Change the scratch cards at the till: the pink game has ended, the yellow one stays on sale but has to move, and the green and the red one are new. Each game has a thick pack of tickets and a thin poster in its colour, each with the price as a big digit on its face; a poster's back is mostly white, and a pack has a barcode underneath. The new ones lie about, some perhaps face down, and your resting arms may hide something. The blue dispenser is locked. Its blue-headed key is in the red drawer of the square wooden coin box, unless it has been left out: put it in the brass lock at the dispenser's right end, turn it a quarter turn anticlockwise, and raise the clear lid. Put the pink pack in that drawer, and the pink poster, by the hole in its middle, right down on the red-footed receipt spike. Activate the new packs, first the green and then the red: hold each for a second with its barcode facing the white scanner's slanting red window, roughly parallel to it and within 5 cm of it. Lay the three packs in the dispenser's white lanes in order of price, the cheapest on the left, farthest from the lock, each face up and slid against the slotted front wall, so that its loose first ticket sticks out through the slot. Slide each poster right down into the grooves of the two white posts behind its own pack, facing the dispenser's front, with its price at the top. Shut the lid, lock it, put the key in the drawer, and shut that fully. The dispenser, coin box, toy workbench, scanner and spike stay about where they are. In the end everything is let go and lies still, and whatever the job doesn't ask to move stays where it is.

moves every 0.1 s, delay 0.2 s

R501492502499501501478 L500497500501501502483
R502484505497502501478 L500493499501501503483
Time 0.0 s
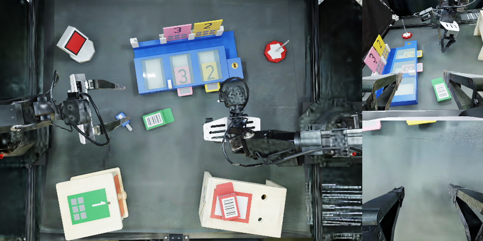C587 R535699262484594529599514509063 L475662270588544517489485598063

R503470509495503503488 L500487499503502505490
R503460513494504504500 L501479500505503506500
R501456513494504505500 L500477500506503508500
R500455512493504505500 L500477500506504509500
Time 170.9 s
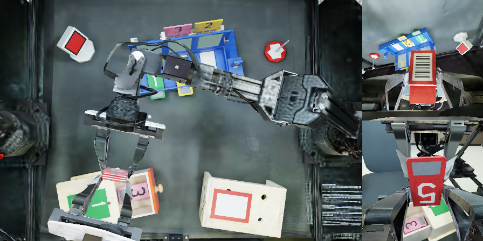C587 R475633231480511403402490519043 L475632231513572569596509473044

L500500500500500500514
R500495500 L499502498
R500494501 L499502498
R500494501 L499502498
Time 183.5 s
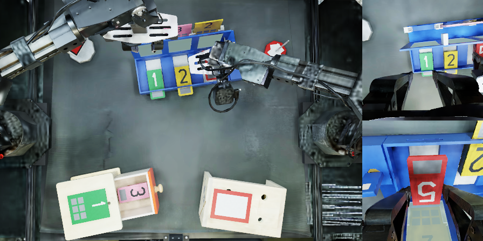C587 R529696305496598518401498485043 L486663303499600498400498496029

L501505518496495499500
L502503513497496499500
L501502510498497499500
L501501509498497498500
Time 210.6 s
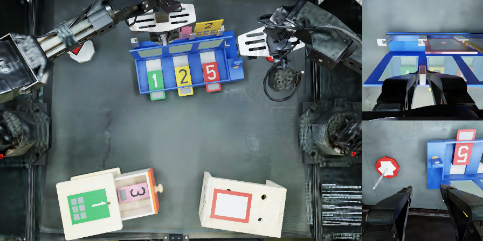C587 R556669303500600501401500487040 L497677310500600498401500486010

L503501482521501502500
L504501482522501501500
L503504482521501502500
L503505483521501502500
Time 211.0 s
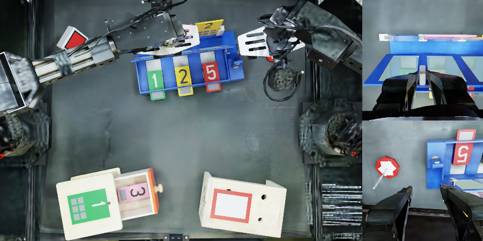C587 R556669303500600501401500487040 L498678304496597522401499485010

L503506484520502502500
L502508485519502503500
L502508487520502503500
L501509487521501503500
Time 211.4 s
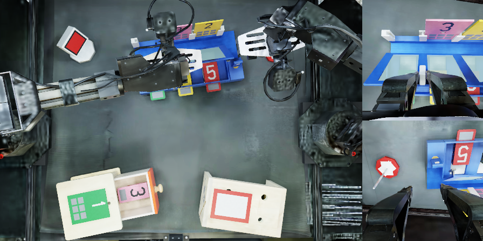C587 R556669303500600501401500487040 L498681299492589544401499485010

L501510488522502503500
L501512488522502504500
L501512489522502504500
L501512489523502504500
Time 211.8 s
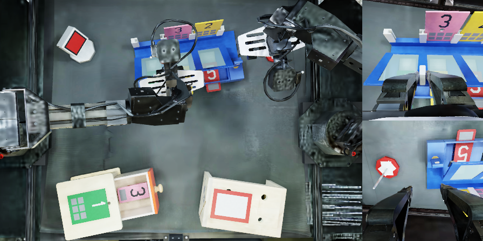C587 R556669303500600501401500487040 L499685294489574567401499484010

L502513490523502504500
L502512491523501503500
L503512492522502503500
L503511494520502502500
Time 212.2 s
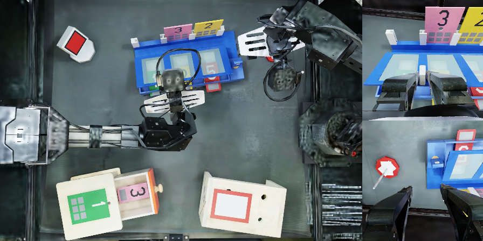C587 R556669303500600501401500487040 L500689291486556581401499484010

L503506496515502502500
L502504498513501501500
L502503498512501501500
L502503498511501501500
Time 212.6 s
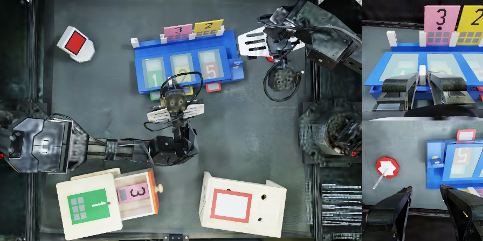C587 R556669303500600501401500487040 L500694289486538591401499485010

L502502498510501501500
L502501498510501501500
L503501498509501500500
L502499499507501500500
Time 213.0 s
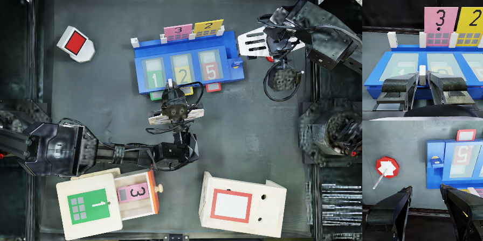C587 R556669303500600501401500487040 L500697289485529595401499485010

L502497499504501500500
L502496499
L501496500
L502495500502501499515
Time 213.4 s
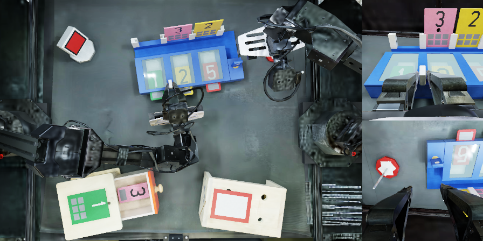C587 R556669303500600501401500487040 L500697289485525595401499485010

L502495500502501499515
L501496499501501500509
L500498499
hold
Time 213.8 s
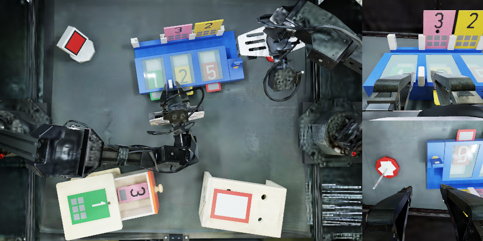C587 R556669303500600501401500487040 L500697289486524596401499485024

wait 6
R493508500 L500496495
R486516500 L501493491
R481527499 L497489484498501501506
R479534498499500500500 L495484479496503502506
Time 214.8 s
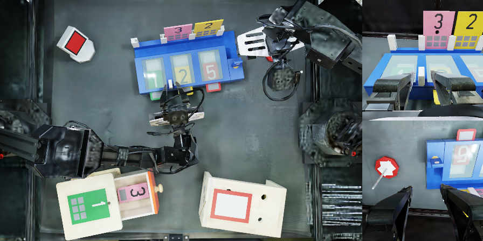C587 R555671304500600501401500487040 L500696288486524596401499486024

R484529497 L495485483496503502500
R491524496 L488487484493506504500
R497521495 L480489484490509507500
R499515496 L475487483487513509500
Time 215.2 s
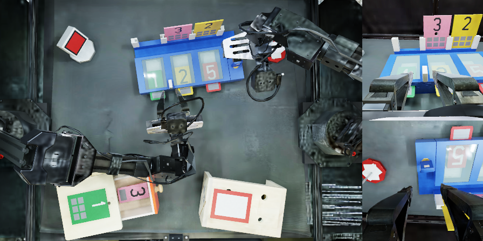C587 R549681304499600501401500487040 L498691280491529595401494492029

R500509496 L473488482486515510500
R500504496 L471489482485515510500
R501503495 L470490483485515510500
R500503496 L470491484485515510500
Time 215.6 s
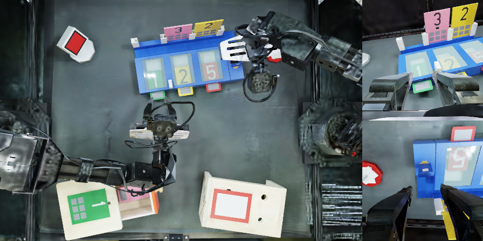C587 R549683304499600501401500487040 L490686275501542591402484509029

R500503496 L471491483485515510500
R500502496 L471492483486515510500
R500501497 L471492482486514510500
L470492482485514511500
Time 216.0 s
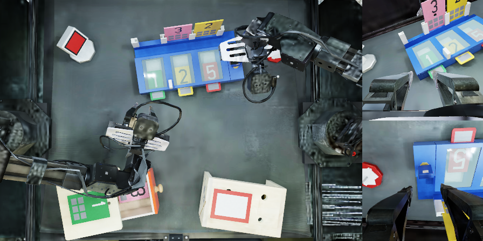C587 R549684304500600500401500487040 L480681269512558580408476531029

L470493482485514511500
L471493482485514511500
L471494481485515511500
L471493481485515510500
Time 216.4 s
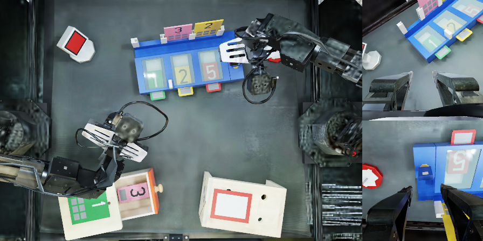C587 R549684303500600500401500487040 L469676263517573566419472552029

L471494481485514510500
L472494480486514511500
L471494480486514511500
L471494481486514512500
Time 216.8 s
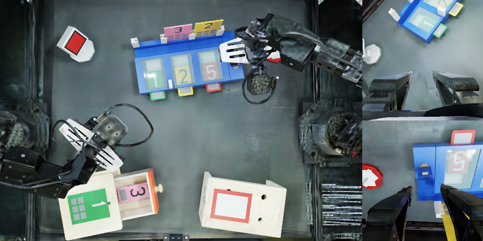C587 R549684303500600500401500487040 L459671257520585549434475571029

L471494481485514512500
L471494481485514512500
L472493482485513512500
L473493483486512511500
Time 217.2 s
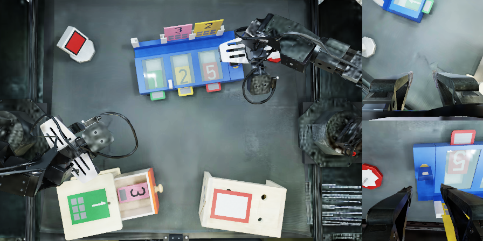C587 R549684303500600500401500487040 L447666249515595528456482588029

L476494484487511511500
L483496486490508508500
L488497489492506507500
L491497490493505506500
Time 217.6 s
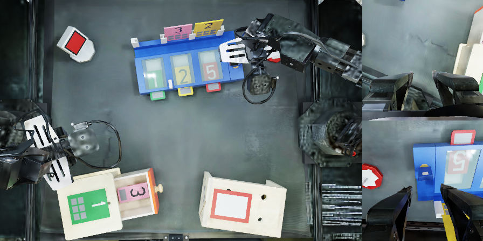C587 R549684303500600500401500487040 L439663245509599514469489594029

L493497491493504505500
L496497492494503505500
L498498493495503504500
L500499494496502503500
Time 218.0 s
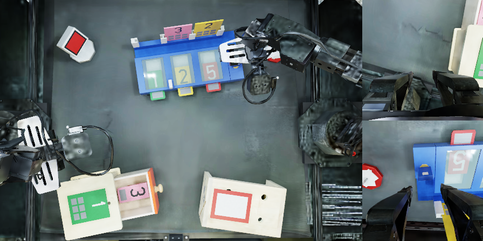C587 R549684303500600500401500487040 L434662243504600506477495597029

L501499494497501502500
L501499494497501503500
L501499494496502503500
L501499494496502503500
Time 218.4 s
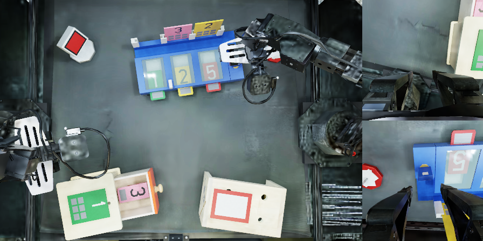C587 R549684303500600500401500487040 L432661242502600504479497598029

L503499496497500502500
L505500496
L506500497
L507500497
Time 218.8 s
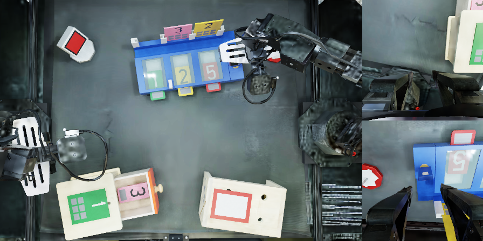C587 R549684303500600500401500487040 L431661241500600501482499598029

L506501497
L507501497
L506501498
L504501499
hold
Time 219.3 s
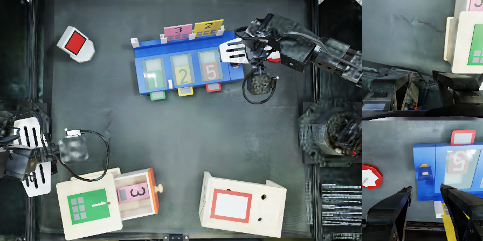C587 R549684303500600500401500487040 L432661240500600500481500598029

hold
hold
hold
R500502500
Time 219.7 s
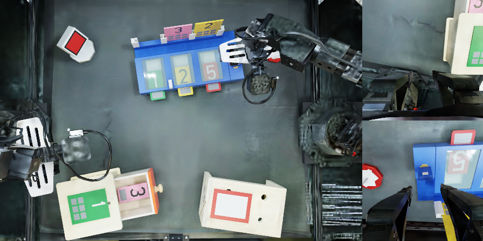C587 R548684303500600500401500487040 L432661240500600500481500598029

R501505501
R500510500500499500500
R501514499
R501518499500498499500
R501519499
R501517499
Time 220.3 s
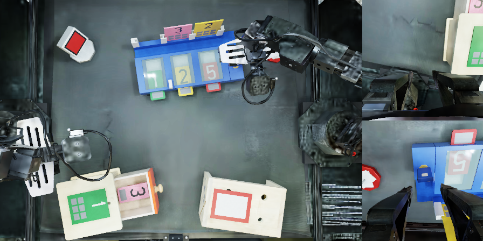C587 R548688303499600501401499487040 L432661240500600500481500598029

R501514499
R501513499
R501511499
R502511499
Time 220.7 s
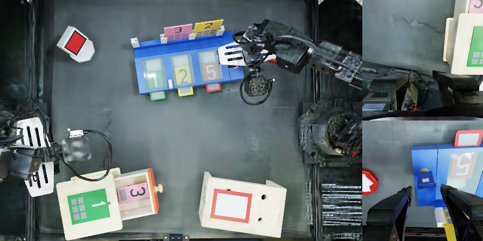C587 R548691304499600501401499487040 L432661240500600500481500598029

R502510499
R502510499
R502511499
R501508499
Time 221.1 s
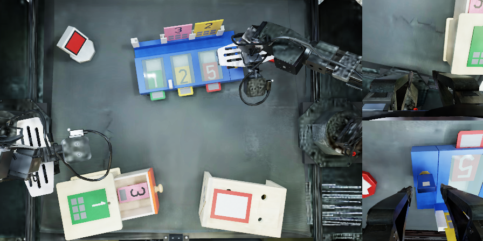C587 R548694304499600501401499487040 L432661240500600500481500598029

R502506499
R502505499
R502505499
R501504499
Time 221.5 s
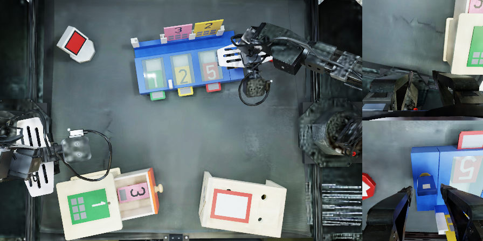C587 R548695304499600501401499487040 L432661240500600500481500598029

R502504499499499498473
R501503499500499499473
R501501499500499499485
R500501499500500499489
R500501499500500500489
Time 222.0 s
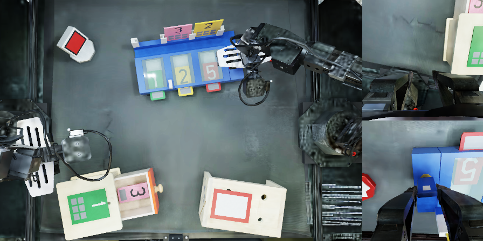C587 R549695303500600501401500486026 L432661240500600500481500598029

R501501499500500500489
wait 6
R500500500500503500490
R500500500500506500490
R500500499500513500490
R500500499500517500490
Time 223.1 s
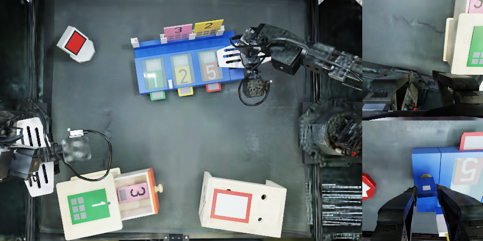C587 R549695304500600501400500490026 L432661240500600500481500598029

R500500499499520500490
R500500499499522500490
R502501499499523500490
R501501499499524500490
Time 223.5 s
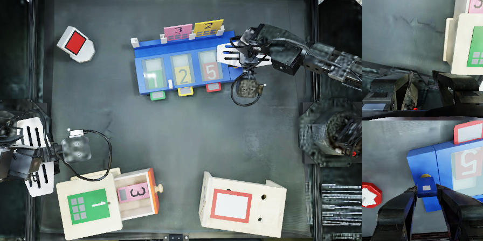C587 R549695303500600501401500512026 L432661240500600500481500598029

R501501499499524500490
R501501499499524500490
R501501499499523500490
R501501499499523499490
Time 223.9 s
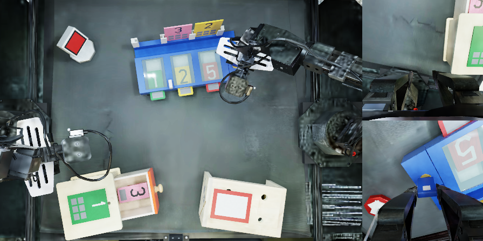C587 R549695303500600501408500540026 L432661240500600500481500598029

R501501499499524499490
R501500499499524500490
R501501499499523500490
R501500499499523500490
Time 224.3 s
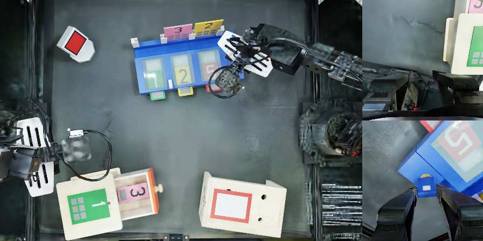C587 R549695303500600501424500565025 L432661240500600500481500598029

R501500499499523500490
R501501499499524500490
R501501499499524499490
R501501499499524499490
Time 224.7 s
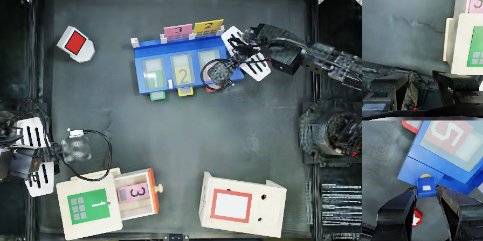C587 R549695303500600501448499585025 L432661240500600500481500598029

R501500499499523500490
R501500499499523500490
R501500499499523500490
R501500499499522500490
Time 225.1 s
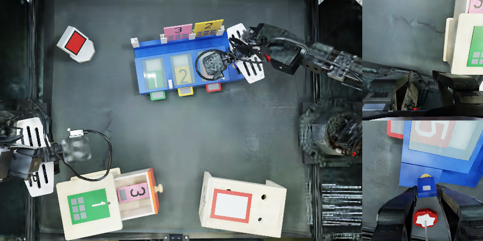C587 R549695303500600501474499597025 L432661240500600500481500598029

R501500499499517500490
R501500499499513500490
R501501499499507500490
R501500499499504500490
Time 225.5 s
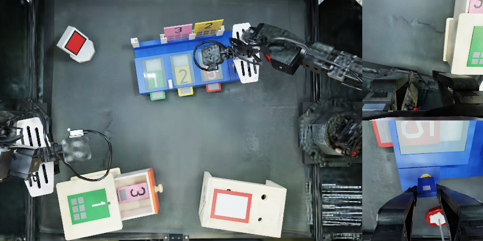C587 R549695303500600501492499600025 L432661240500600500481500598029

hold
hold
hold
hold
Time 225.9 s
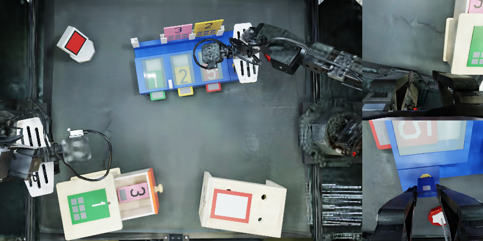C587 R549695303500600500494500600025 L432661240500600500481500598029

hold
R500498500
R500495500
R499488501
R498483503
R498476504
R497471504
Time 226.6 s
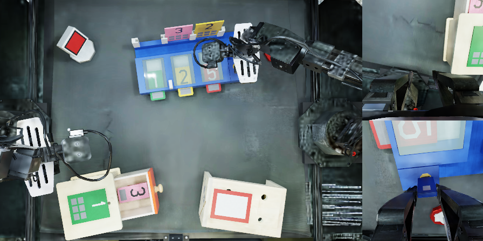C587 R549694302501600498495502600025 L432661240500600500481500598029

R497472504503500502490
R497475504503500503490
R494481506503500504490
R494485507503500504490
